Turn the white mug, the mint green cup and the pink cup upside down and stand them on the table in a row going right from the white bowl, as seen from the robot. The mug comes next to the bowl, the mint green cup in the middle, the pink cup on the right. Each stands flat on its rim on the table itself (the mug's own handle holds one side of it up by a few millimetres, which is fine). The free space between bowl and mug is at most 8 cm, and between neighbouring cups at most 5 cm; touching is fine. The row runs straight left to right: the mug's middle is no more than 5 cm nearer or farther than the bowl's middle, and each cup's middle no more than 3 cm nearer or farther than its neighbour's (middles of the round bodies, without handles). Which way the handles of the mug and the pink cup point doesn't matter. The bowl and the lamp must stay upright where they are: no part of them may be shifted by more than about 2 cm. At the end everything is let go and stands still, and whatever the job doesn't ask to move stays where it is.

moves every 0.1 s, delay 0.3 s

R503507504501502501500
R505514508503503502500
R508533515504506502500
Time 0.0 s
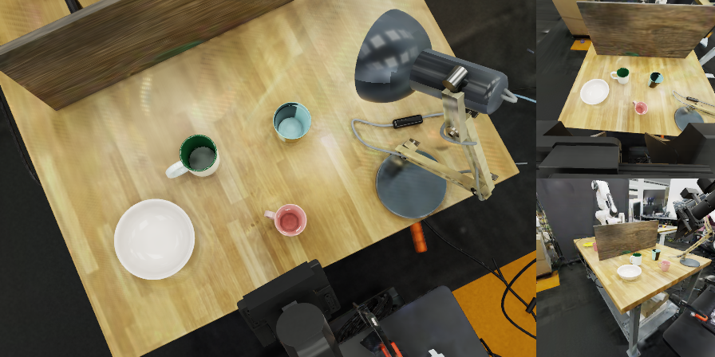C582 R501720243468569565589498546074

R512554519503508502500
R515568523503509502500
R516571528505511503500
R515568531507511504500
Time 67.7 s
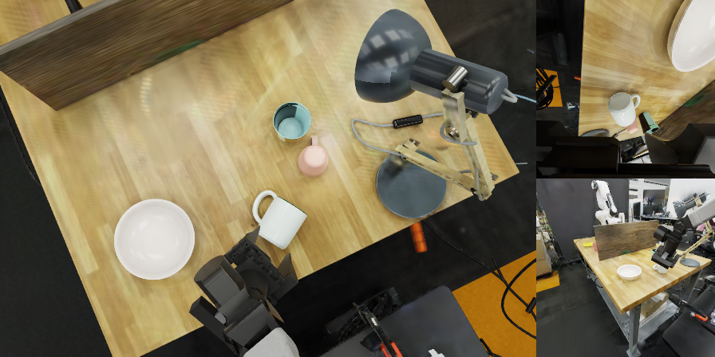C582 R499759260506587548429470564074

R503503498
R503504498
R503504498
R504508499499496498500
R506513500499491498500
R508524501498487498500
R509532501498486498500
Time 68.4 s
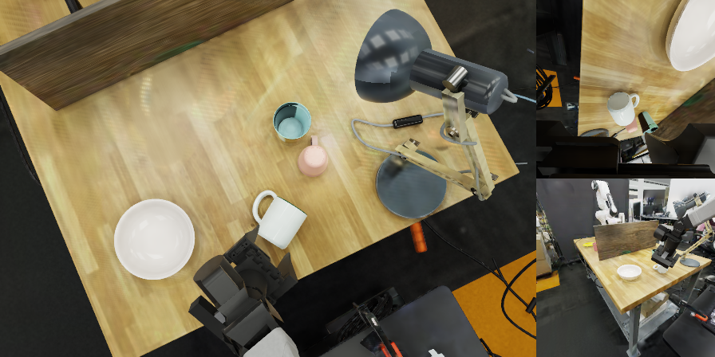C582 R498758261506587548429470564074

R508530507500488500500
R504525512503490502500
R499520516504494503500
R497519517504496503500
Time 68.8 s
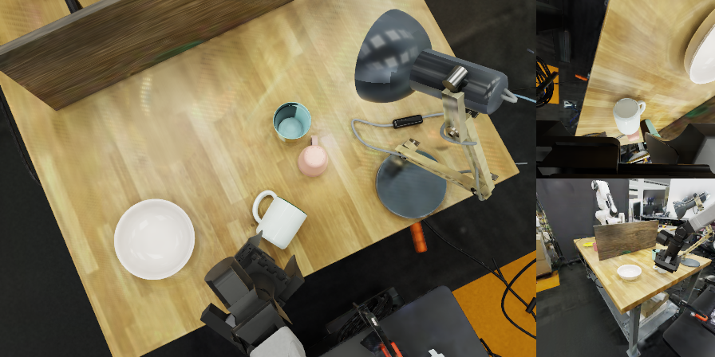C582 R502766259505589544421476557074

R497518516503498502500
R498517515503499502500
R499517514503499502500
R499516515503499502500
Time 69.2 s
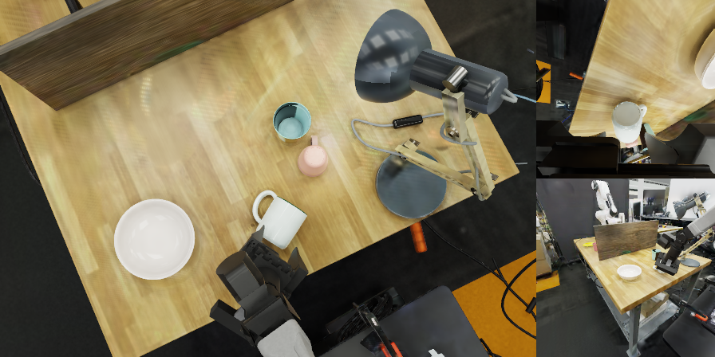C582 R502771263501589546420474553074

R499515515503499502500
R500515515503500502500
R499512513503499502500
R499511511503499502500
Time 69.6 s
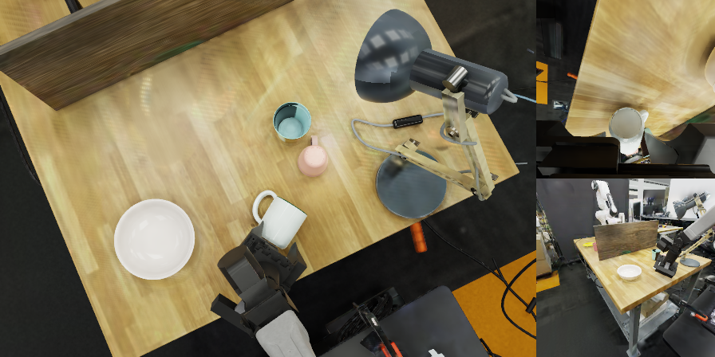C582 R501776265501589546419474553074

R499507509
R500505508
R500503507
R500502506
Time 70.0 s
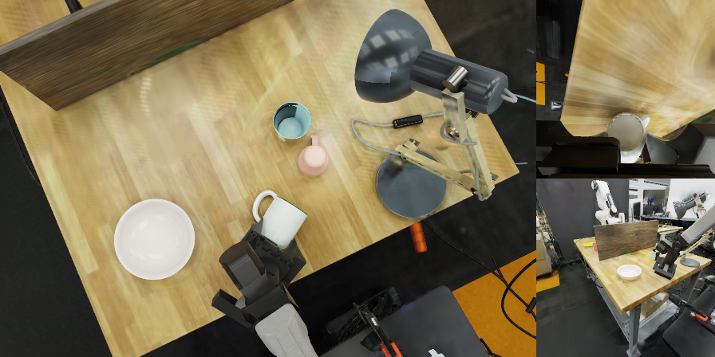C582 R501779267501588547419473552074

R501502506
R501503506
R501503505
R501503502
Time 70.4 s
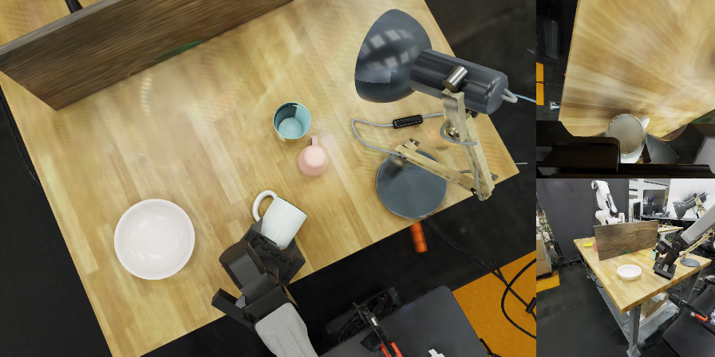C582 R501780267500588547419472552074

hold
hold
hold
R500501499500500500460
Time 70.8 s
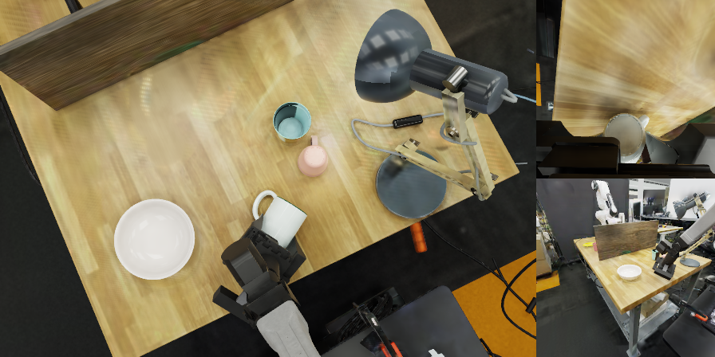C582 R501780269499588548419471552074

R500501499500500500460
R500500499500500500460
R500500499500500500460
R500500499500500499460
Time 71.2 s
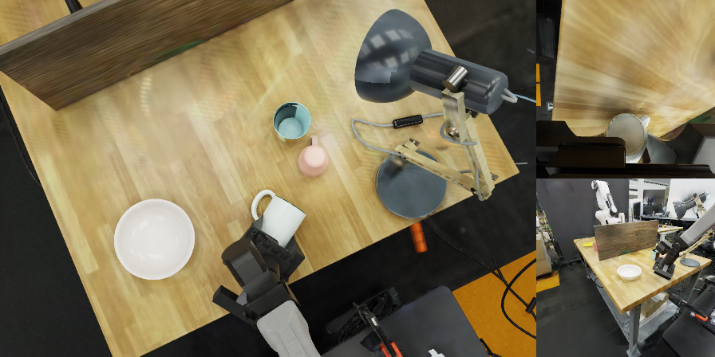C582 R501780269499588548419471551069

R500489500500501501490
R500478502500502503490
R495469502499507513490
R489460503498513523490
R481453505496519535490
R474447510496524543490
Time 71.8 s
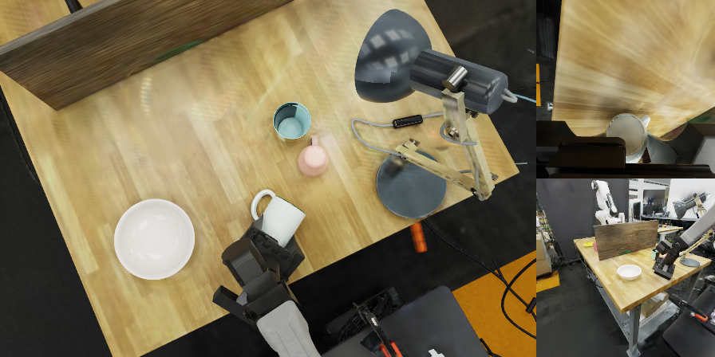C582 R501780268498588548420470552069

R470445515495526548490
R468445517495527550490
R468451517491527551490
R466456517489526551490
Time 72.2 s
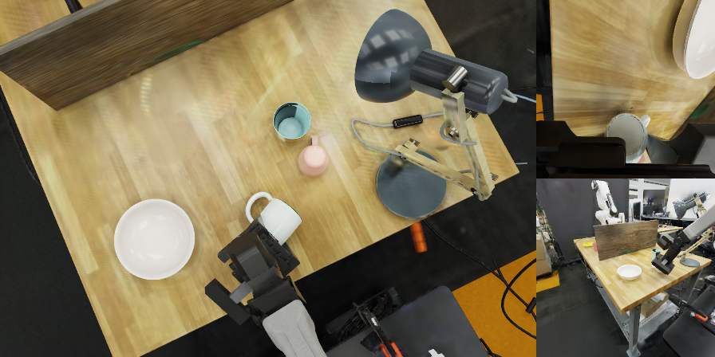C582 R496776268478588542445453569069

R462456520488524552490
R459453523489522553490
R457454526487518553490
R457458527486515552490
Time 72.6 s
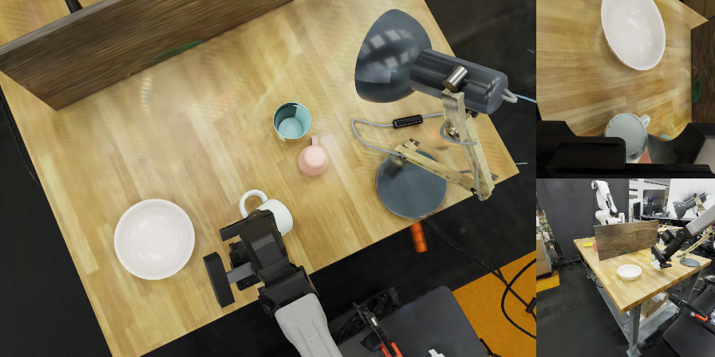C582 R491773268454581538488452587069

R460467526484510548490
R462473524484507545490
R466477523487503538490
R470477523491501533490
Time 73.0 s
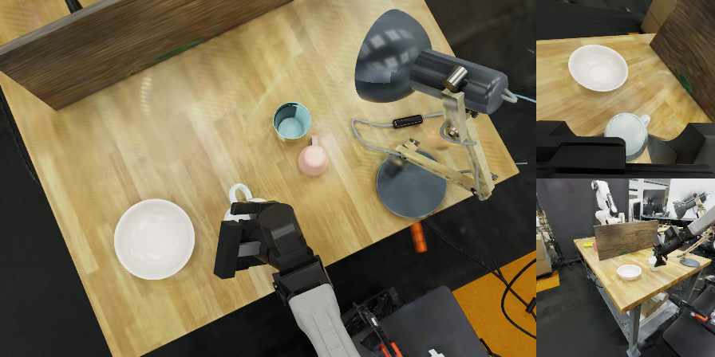C582 R483769272433564538522468592069

R474478519496499524490
R479482514499498517490
R485483509501498511490
R488482508501498508490
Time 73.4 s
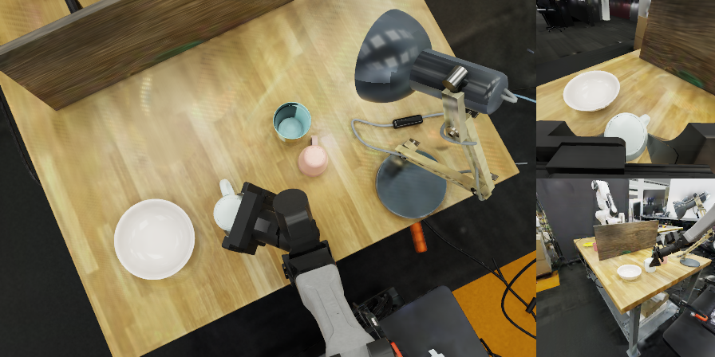C582 R478772276418546535536493593069

R491482508501499506490
R492482507502499505490
R492482508502499504490
R492482508502499504490
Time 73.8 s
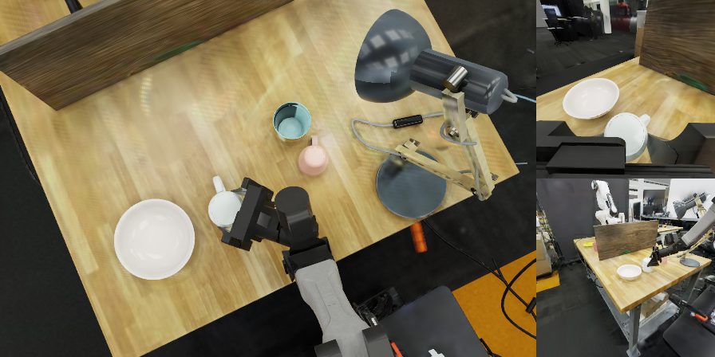C582 R475772277415540534536498593069

R493483508503499504490
R495485507503499503490
R497489505503499502490
R498493503
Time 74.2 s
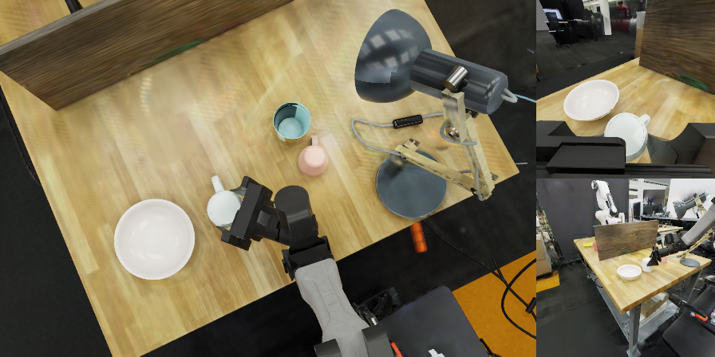C582 R474771278414538533536499593069

R499495502
R500496502
R500496502
R500497501
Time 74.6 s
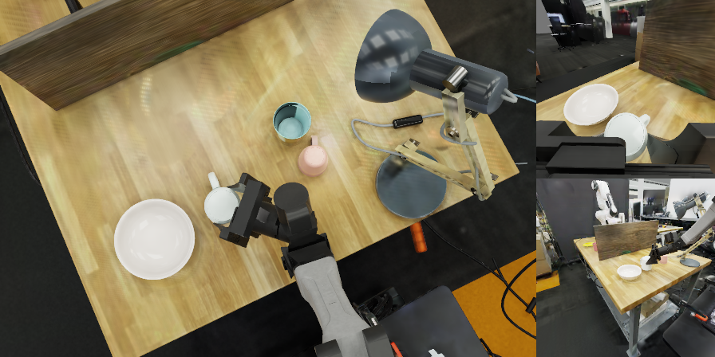C582 R473769279413536533535499594069

R500497501
R500497501
R500497501
R500498501
R500498501
R500498501
R500498501
R500498501
R500498501
R500498501
R501507499500500500490
R501516498499500499490
R501521498
R501526497
R502527497
R502525497497500499490
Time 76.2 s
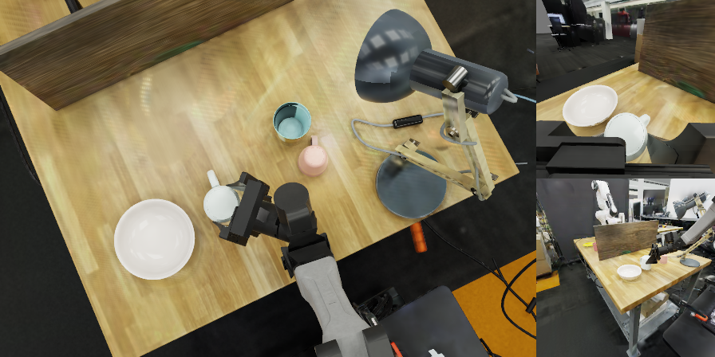C582 R473768280413535534535497594068

R501520497
R501517497
R501516496
R502517495497500499490
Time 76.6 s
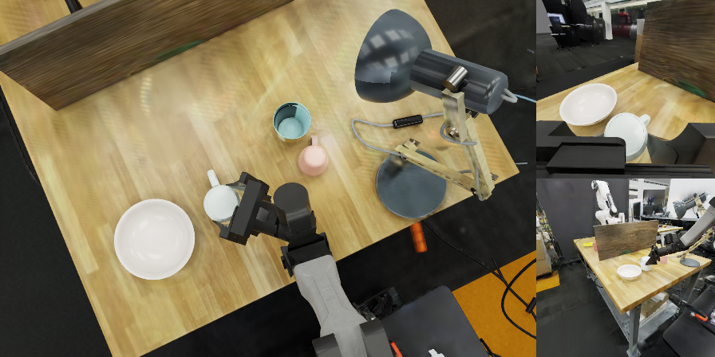C582 R473770280413535534535497594068

R502518495497500499514
R502517494496500499507
R502514494497500499507
R501508495
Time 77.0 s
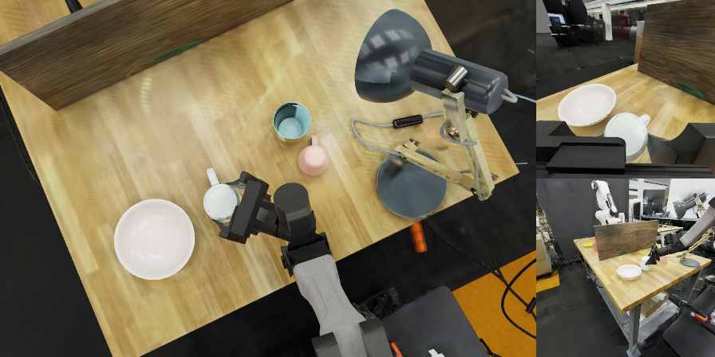C582 R473771281412534534535496594068

R503511494496501498500
R504513493495501497500
R504513493494501497500
R504513493495501497500
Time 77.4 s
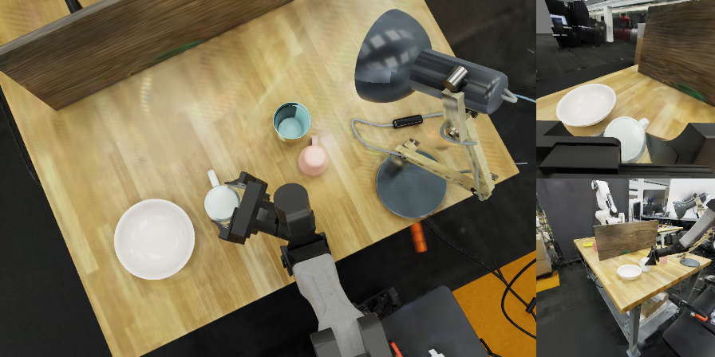C582 R472771281412532534534494594074

R504513493495501497500
R504512494495501497500
R503510495496501498500
R503507497497501498500
R502507497497501499500
R502506498497501499500
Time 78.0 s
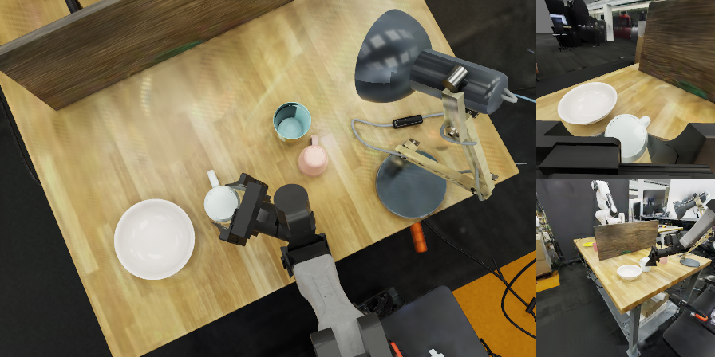C582 R473772280412533534534495594074

R501505498
R501504498
R501503498
R500503498
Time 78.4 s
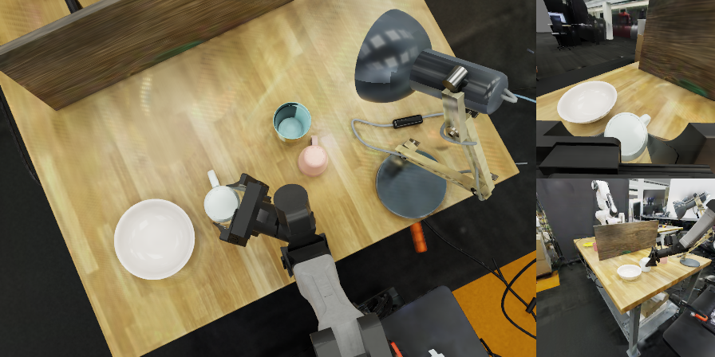C582 R473773280413535534535496594074

R500502499
hold
hold
hold
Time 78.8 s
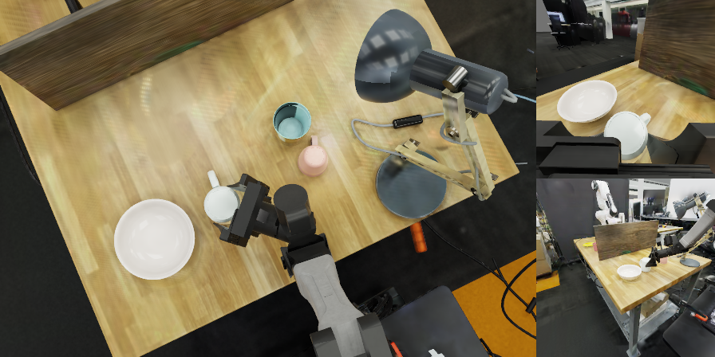C582 R473774280413535534535496594074

hold
hold
R499498500
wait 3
R508495496
R518491492
R527487489
R531478489
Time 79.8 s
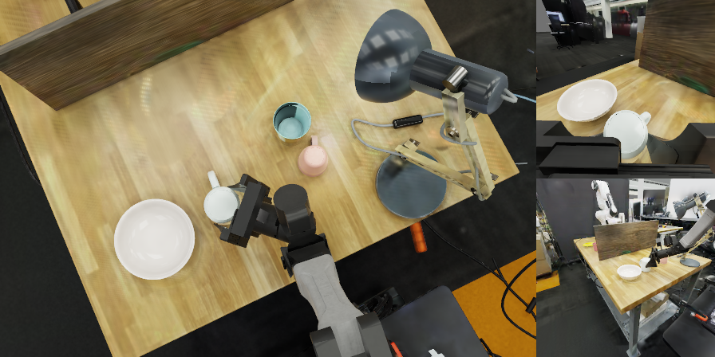C582 R473774279413536534535497594074

R531462498505502501500
R531450507508505500500
R528441515500518495500
R526439517491530490500
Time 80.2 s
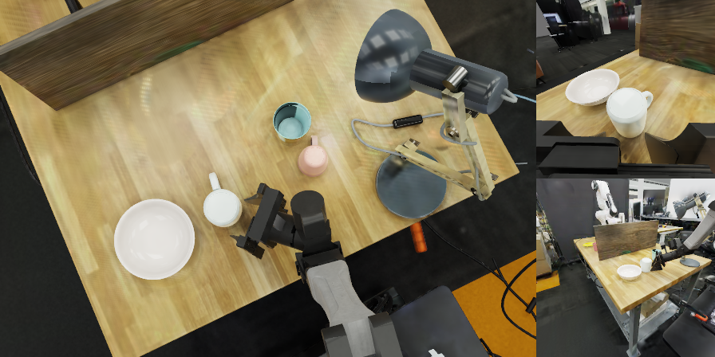C582 R484779273415541532538509592074

R523445522481544486500
R521451529476553483500
R517456535479558483500
R519460532481560482500
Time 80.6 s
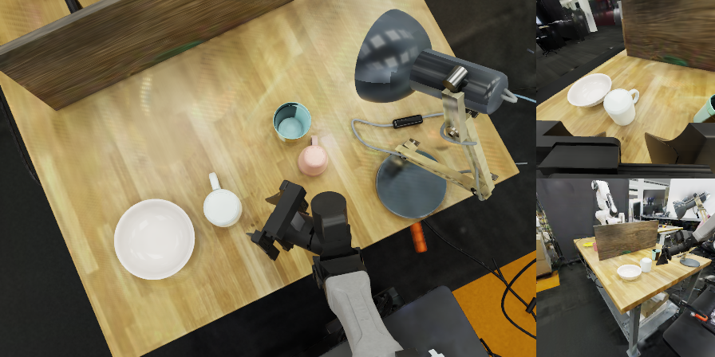C582 R491769274423549542554514583074

R521469530487563482500
R522478530491564482500
R523493528498565482500
R523500526503564481500
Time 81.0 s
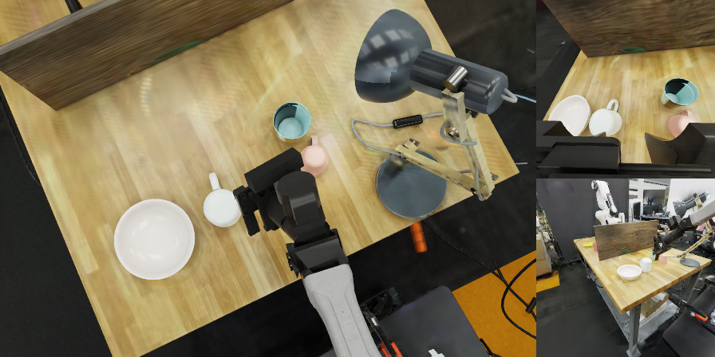C582 R492756285458569559588517544074

R522502527513562480500
R518498531522559480500
R515499530530552481500
R512499529534546482500
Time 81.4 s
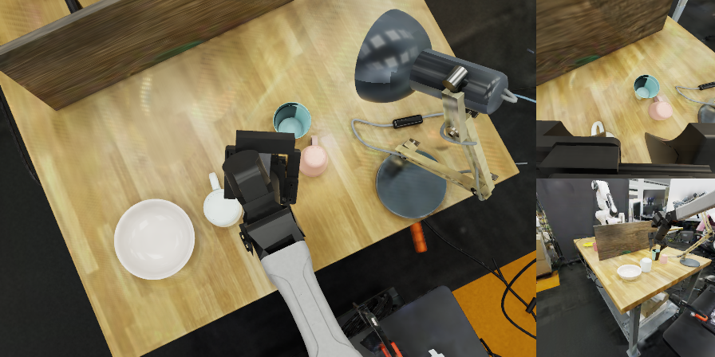C582 R493756294507576565599502487074

R510500524532535484500
R507499522530527487500
R507493517523518490500
R506487516519513493500
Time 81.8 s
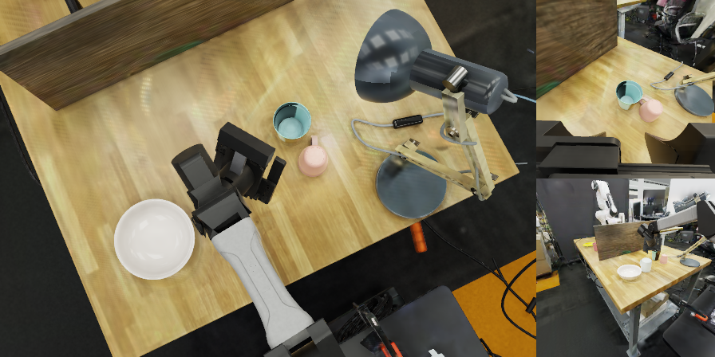C582 R494766303555554564579491440074

R504479513514508496500
R501476510512505498500
R500476507509502499500
R499479507508501500500
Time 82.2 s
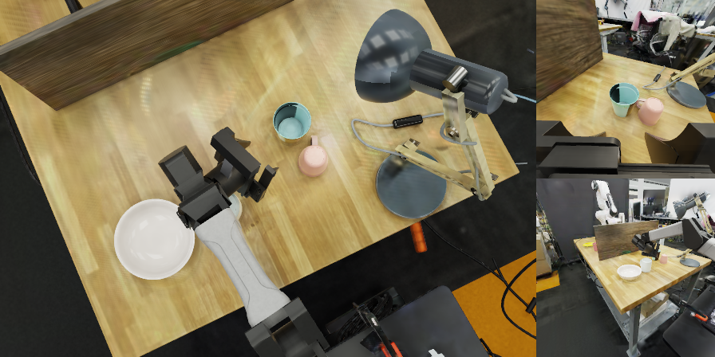C582 R496771305567541562570492429074

R498480507507501500500
R497478508508501501500
R496477509508501501500
R495479508507500502500
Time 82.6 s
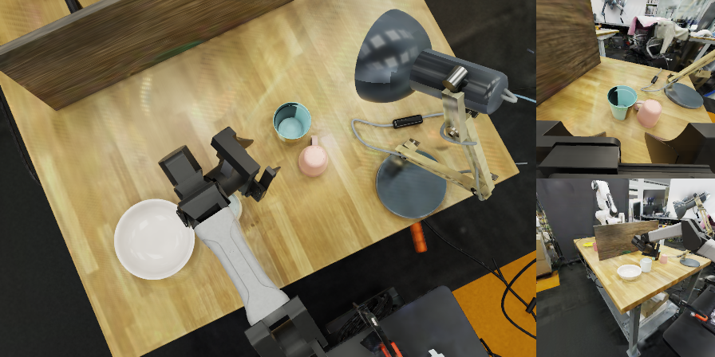C582 R497771305570538561568492427074

R494481507506500503500
R495487505504499502500
R496488503503499502500
R497490502
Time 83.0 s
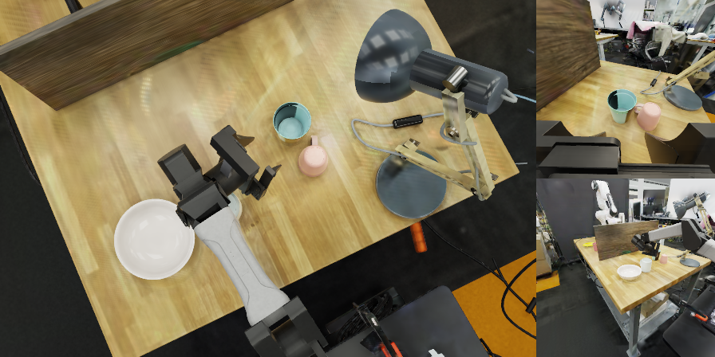C582 R497769307571535561567494426074

R499492500
R501496498
R502503497
R502508496497500498500
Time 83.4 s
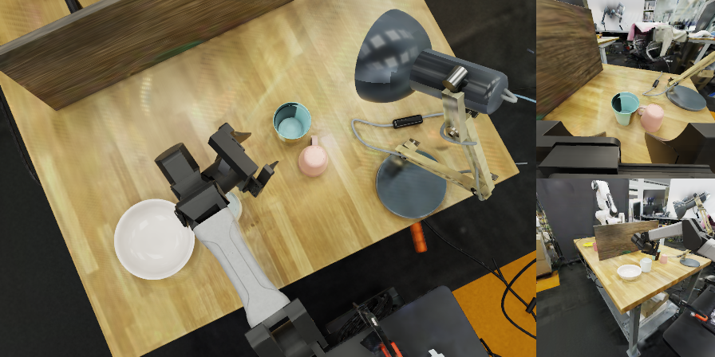C582 R495766308570534563567499426074

R502510497497500498500
R502509497497500498500
R502509497497500498500
R502509498497500498500
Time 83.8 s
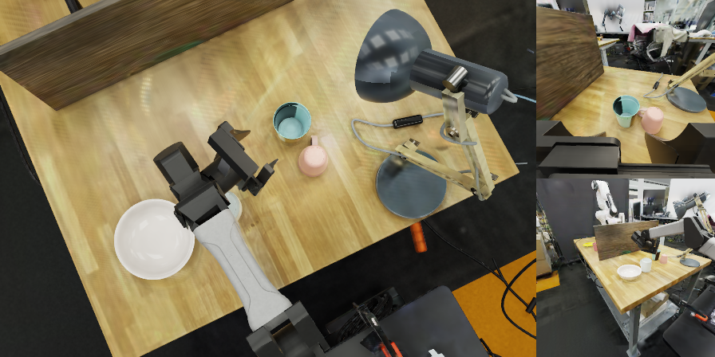C582 R495763308569534564568501426074

R501508498497500499500
R501508498497500499500
R501507498
R500507500
R500508500
R500507500
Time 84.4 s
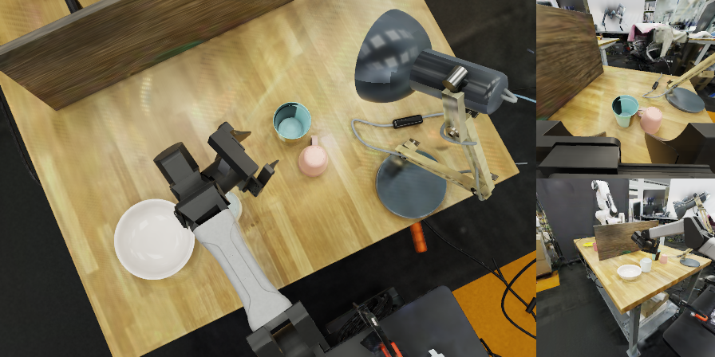C582 R496763308569534563568499426074

R500505500
R500503500
R500502500
hold
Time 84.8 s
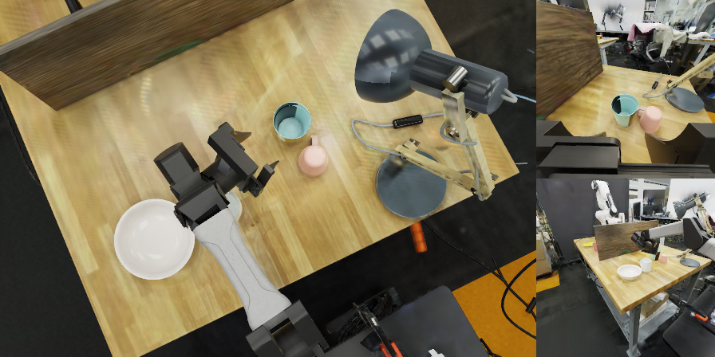C582 R496764308570534563568498426074

hold
R504511505499499500500
R509521509498499499500
R512532513
R513541515
R516540518500500501500
R515534521502500502500
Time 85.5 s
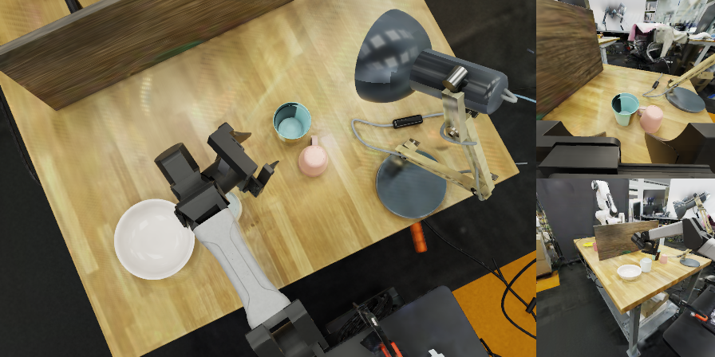C582 R496766308569534563568497427074

R514522522503500502500
R513512522503500502500
R514506522503499502500
R514503524503499503500
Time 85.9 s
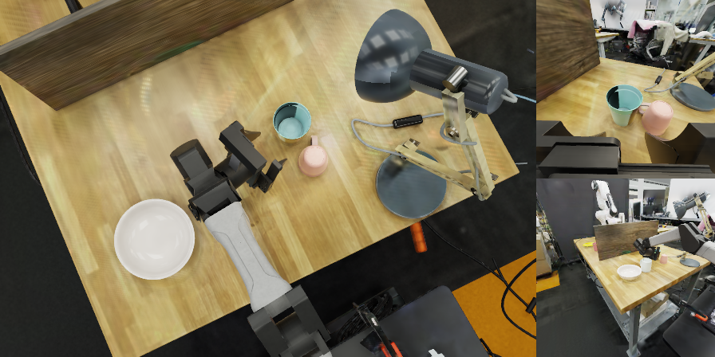C582 R501778311570534562568494426074

R515499525503499503500
R516499525503499503500
R511498521503499502500
R506497517504499502500
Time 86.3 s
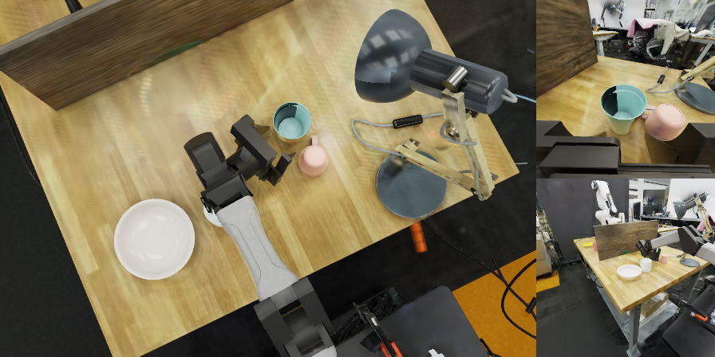C582 R505782316571535562567494426074

R501496513504498502500
R498495510503498502500
R498496508503499502500
R499497507502499502500
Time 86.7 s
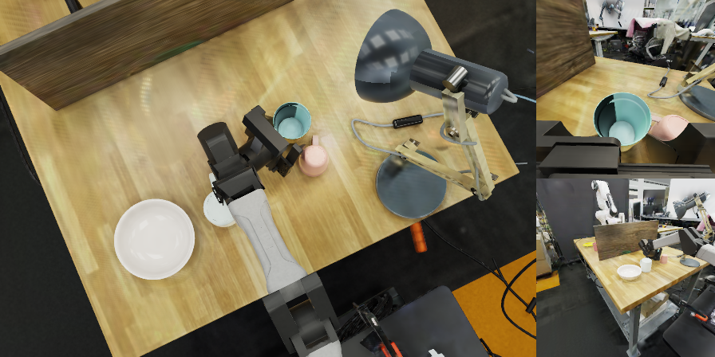C582 R510783320571535561567495426074

R499497507502499502500
R499497506
R500497505
R501498504
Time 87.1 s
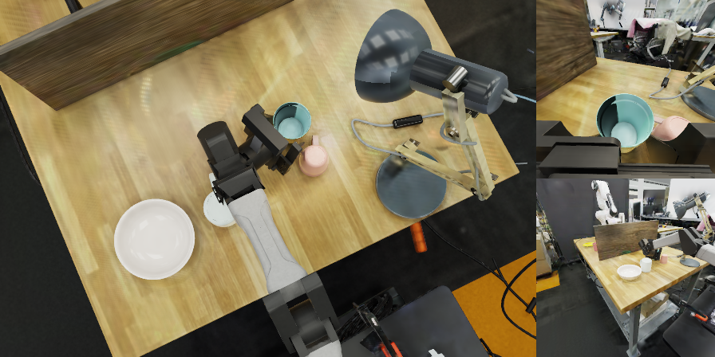C582 R509782320570535562567496426074

R501498504
R502499502
R502499501
hold
